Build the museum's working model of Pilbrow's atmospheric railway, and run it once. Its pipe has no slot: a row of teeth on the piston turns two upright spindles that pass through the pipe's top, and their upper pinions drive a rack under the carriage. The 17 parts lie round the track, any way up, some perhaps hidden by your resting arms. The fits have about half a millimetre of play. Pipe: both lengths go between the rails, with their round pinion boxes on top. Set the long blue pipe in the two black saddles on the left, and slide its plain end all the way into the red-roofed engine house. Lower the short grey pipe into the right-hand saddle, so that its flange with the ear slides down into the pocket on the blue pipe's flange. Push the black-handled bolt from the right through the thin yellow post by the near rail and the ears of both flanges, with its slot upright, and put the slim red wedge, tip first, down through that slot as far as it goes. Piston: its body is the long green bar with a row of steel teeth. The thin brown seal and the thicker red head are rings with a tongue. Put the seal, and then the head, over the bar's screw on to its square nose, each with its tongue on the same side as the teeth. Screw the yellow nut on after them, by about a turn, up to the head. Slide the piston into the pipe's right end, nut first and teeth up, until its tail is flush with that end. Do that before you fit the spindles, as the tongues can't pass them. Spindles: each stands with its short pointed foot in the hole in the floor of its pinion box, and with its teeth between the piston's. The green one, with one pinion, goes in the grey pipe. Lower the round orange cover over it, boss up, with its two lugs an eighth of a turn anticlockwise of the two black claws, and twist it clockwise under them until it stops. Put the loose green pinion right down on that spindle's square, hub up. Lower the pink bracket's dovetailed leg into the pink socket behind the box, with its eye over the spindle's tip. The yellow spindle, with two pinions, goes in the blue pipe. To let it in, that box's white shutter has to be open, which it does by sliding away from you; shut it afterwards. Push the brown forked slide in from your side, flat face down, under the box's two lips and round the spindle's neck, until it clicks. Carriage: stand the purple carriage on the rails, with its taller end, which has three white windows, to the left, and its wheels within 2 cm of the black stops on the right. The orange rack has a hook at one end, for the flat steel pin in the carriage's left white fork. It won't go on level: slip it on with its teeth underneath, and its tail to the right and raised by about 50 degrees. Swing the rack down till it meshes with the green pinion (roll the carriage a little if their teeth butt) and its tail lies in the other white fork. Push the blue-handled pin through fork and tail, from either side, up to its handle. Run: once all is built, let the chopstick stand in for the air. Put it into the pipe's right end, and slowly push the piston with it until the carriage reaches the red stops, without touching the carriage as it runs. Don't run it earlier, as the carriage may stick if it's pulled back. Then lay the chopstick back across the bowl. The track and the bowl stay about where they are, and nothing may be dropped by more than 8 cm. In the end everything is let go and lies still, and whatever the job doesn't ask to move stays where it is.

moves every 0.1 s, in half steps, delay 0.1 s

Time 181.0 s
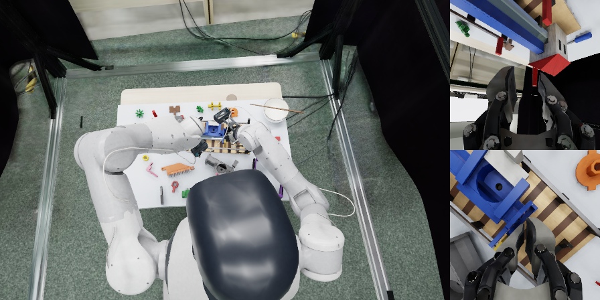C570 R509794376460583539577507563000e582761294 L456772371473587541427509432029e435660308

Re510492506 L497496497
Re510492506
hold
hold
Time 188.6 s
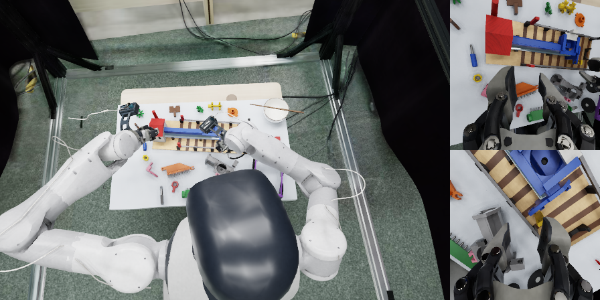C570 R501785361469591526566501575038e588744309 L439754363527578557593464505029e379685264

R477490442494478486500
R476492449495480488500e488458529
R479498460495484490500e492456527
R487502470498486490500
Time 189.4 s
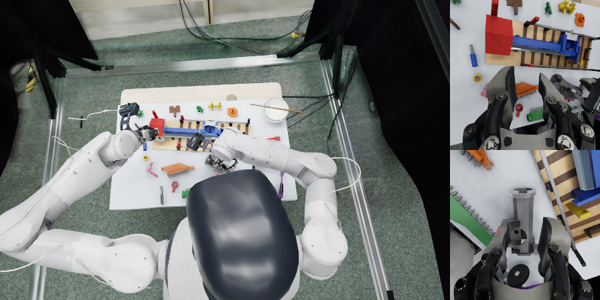C570 R495784345478597513550500587038e583735316 L439754363527578557593464505029e379685264

R500512506
R503516505
R499516504e503478508
R497518503e503472511
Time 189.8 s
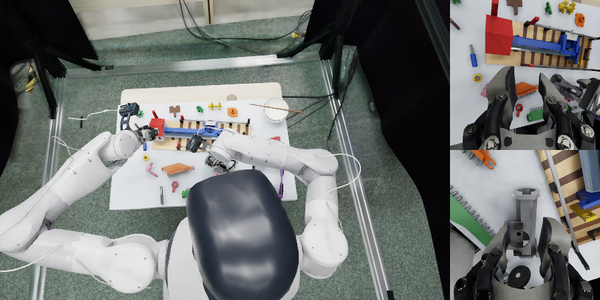C570 R494786345479597513549499587038e583732317 L439754363527578557593464505029e379685264

R503512508
R503506505
hold
hold
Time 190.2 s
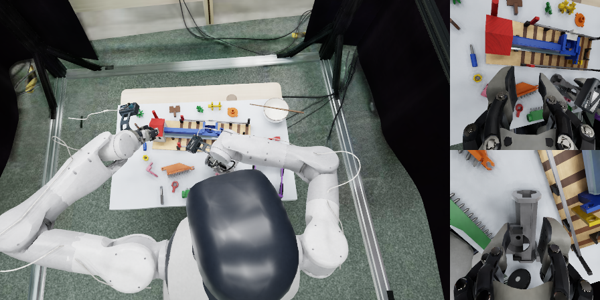C570 R494789345479597513549499587038e584729319 L439754363527578557593464505029e379685264

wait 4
R500508500500500503500
R501514501500500506500
R500520500
R497520500e499482507
R496518502e496476510
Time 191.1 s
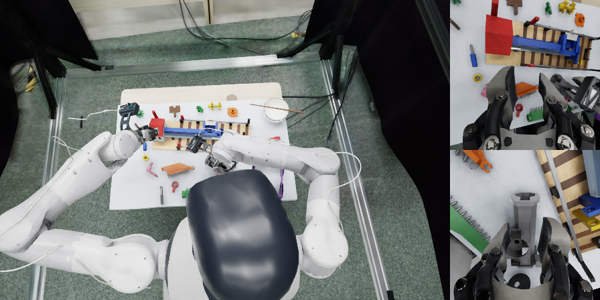C570 R494791345476596513549500587038e585729318 L439754363527578557593464505029e379685264

R500514506
R497514503
R497512500
R496512499e495488506
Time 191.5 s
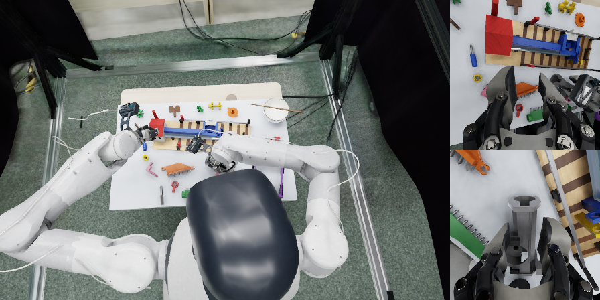C570 R493794346476596514550500587038e584727319 L439754363527578557593464505029e379685264

R494510500e495486506
R500504503
hold
hold
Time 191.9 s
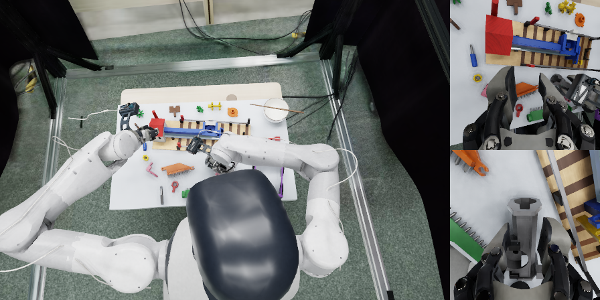C570 R493796346476596514549500587038e583726320 L439754363527578557593464505029e379685264

hold
R499500499500500500462
R499500499500500500462
R499500499500500500475
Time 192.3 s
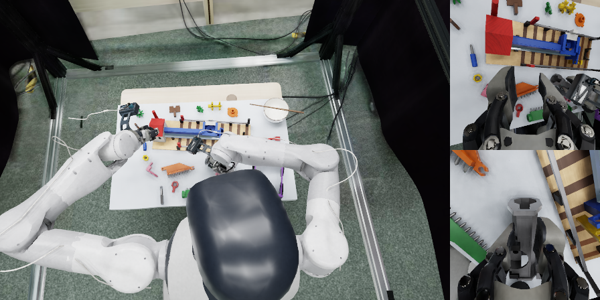C570 R493796346476596514549500587022e583725320 L439754363527578557593464505029e379685264

R499500499500500500481
R499500499500500500481
R499500499500500500481
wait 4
R501476501
R503450503
R503450508505484497490
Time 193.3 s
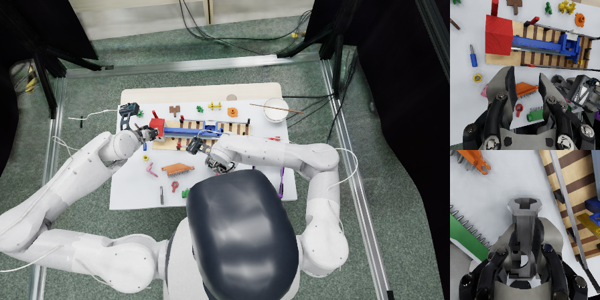C570 R493793346477596513549500587019e583724320 L439754363527578557593464505029e379685264

R506468511508470491490
R512480511508464488490e495454512
R509480514506464490490e495450512
R514480518508464491490
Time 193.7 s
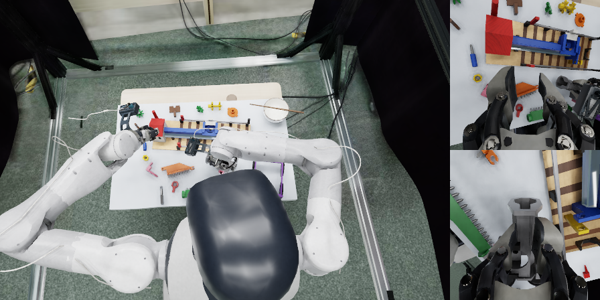C570 R494787346479597512529495596019e583717322 L439754363527578557593464505029e379685264

R512480516508466491490
R514482515506466490490
R514482515506464490490e493456505
R514482515506464490490e493452505
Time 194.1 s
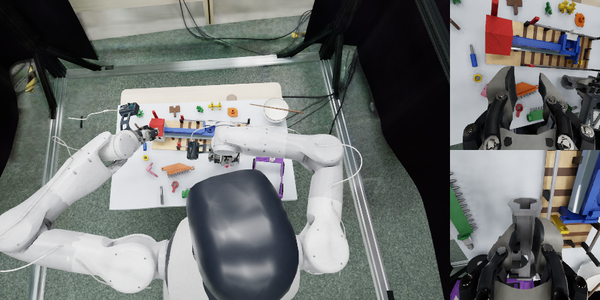C570 R496784348483598511502490599019e582711323 L439754363527578557593464505029e379685264

R515480516506464490490
R512482516505466491490
R512482516505466491490
R512482516504464490490
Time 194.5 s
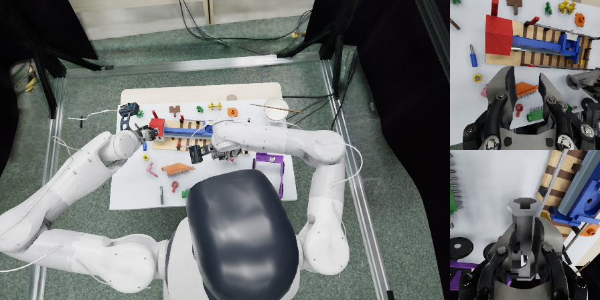C570 R499780350487599510475487596019e581704324 L439754363527578557593464505029e379685264

R512482516504464490490e492464501
R512482516505464491490e493462499
R517482517505464491490
R515484516502464491490
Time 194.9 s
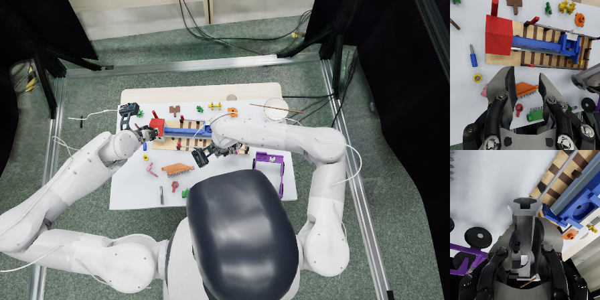C570 R501777352491599509448488585019e580699324 L439754363527578557593464505029e379685264

R514484515502464491490
R512482516502464491490
R511482515501464493490e464390484
R517482517502466491490
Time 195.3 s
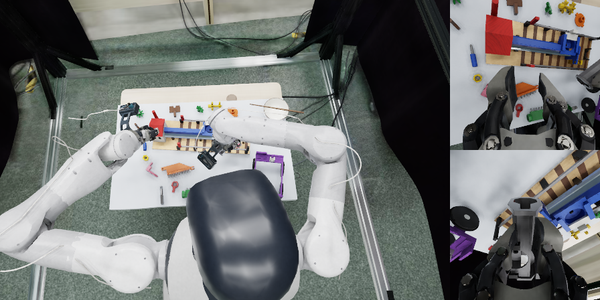C570 R502775353493600506427491568019e578693323 L439754363527578557593464505029e379685264

R533480526505462486490e419346452
R540480530506464484490e438394458 L524516503497500500500
R537482528505468486490e457434467 L548534503496500502500
R527484524504478490490 L555542498495500503500
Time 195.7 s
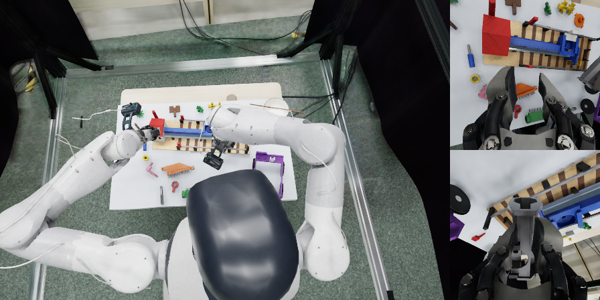C570 R503773355496600505413494550019e567673318 L441755363527578557593464506029e379685265

R512492513503488497490 L535530496
R506494508501490499490 L530522497496502502500
R505494507500488497490e478478486 L527522500
R505494507499490499490e469472481 L527520500497500500500
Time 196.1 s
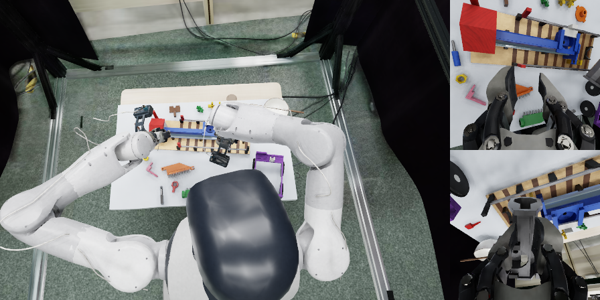C570 R507771357500600506407497537019e565669316 L450762363526580554594466506029e383685274

R511492515503492497490 L520518499
R511494512503494497490 L517514502
R503496505501494499490e475482486 L513512501496500502500
R503496505501494499490e466478481 L511512499
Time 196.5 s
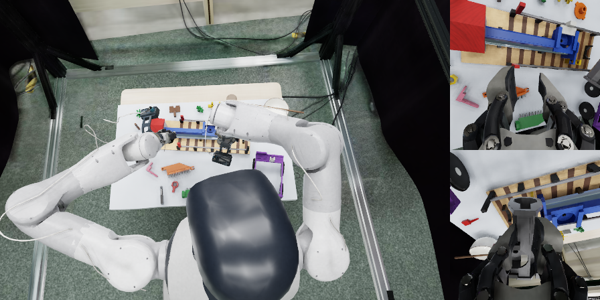C570 R507771358500600505405499531019e561666313 L454765363525581553594466507029e384685279

R508492509503496497490 L511510502
R506494511503496497490 L511510499
R503496508e478488486 L510510501
R500496506e479488487 L506506500
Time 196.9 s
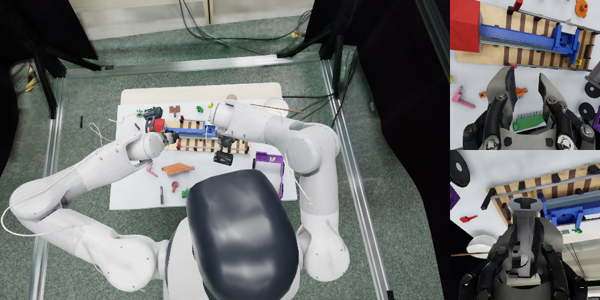C570 R508771358501600506404500527019e557663311 L456767363525581553594466507029e386686281

R505494507
R502496504
R502498504
R502498504
R500498503
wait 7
R506496505499488499490 L524518500496500502500
R509494508498476496490 L550536501495500503500
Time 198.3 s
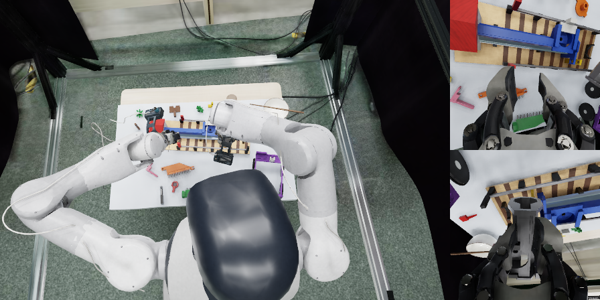C570 R508770359502600506404500527019e555662310 L457767363525581552594466507029e386686282

R512494511498476496490 L561542501495502503500
R513496509498476496490 L558544501495500503500
R512496511498476496490 L560544502495500503500
R510496509497476495490 L561544501
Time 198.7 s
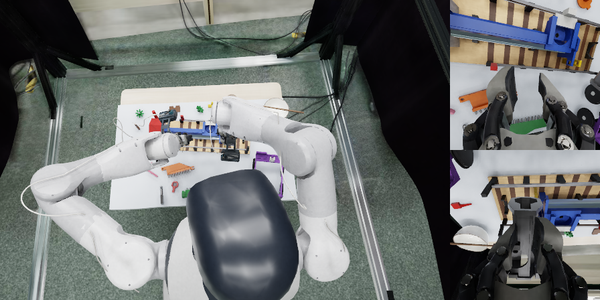C570 R510769360504600505400503507019e554662309 L469776364522584549595469510029e394690294

R512498511497474495490 L558542501496500502500
R512500511498474496490 L558544501493500502500
R513500509498476496490 L560542502495500503500
R516502509495472493490 L533524502
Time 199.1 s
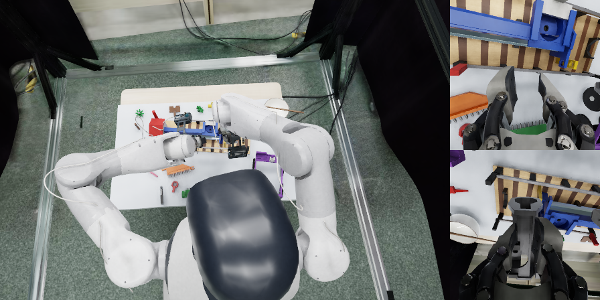C570 R512768362506600505401507488019e553662309 L481785364521587545595471511029e403695303

R518502513495466493490e512514513 L511508499e518486513
R519504514495464493490e515516516 L497500503e509474508
R513504509493464496490 L498496506
R515506510493464493490 L499496504
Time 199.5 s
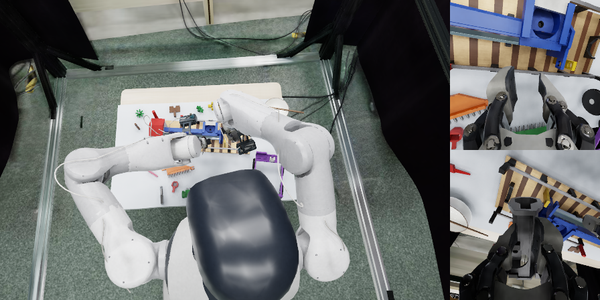C570 R516769365510599504407511464019e554664311 L484787364520587544595472511029e407695306

R519508514494464492490
R518510513493464493490e509518514
R518510510493464493490e515520516 Le509478505
R513510509493464496490 Le510476506
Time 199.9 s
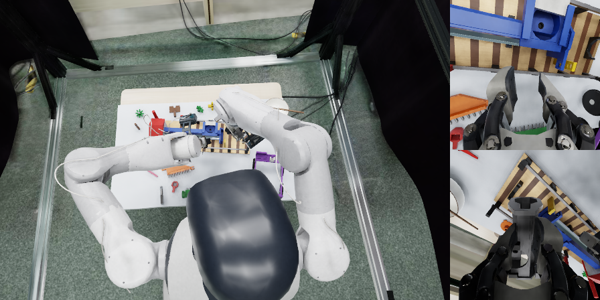C570 R519770367515599502422513439019e554667313 L484787364521587544595472511029e408694306

R513510509491464495490 L496498502
R519510512491466495490
R519512512491464495490
R518512510490464494490
